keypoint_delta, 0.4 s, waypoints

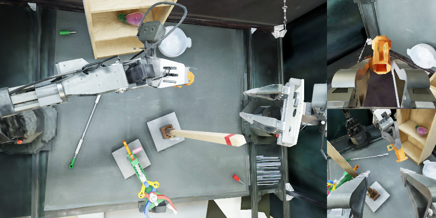R 319 443 46, -86 45 24, 33 14 93, 46. L 188 547 133, 77 59 24, -63 76 17, 26. Camera 850, 25 96 7, 97 -26 0

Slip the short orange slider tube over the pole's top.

R439555560522542486505509500 L501495496511488497495504500
